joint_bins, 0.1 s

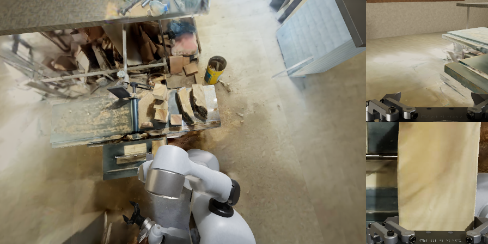R joints -115 -76 48 113 -116 9 29, 374 -156 86, -4 7 -100, -93 -36 1, 97. L joints 85 -77 -33 -116 -11 27 6, 538 209 99, 94 -17 -29, -18 -98 0, 102. Camera 233 -394 968, 3 -15 -99, -97 -22 0

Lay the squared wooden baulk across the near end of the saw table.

124 132 133 127 123 134 129 141 128 128 128 128 128 128 128 255
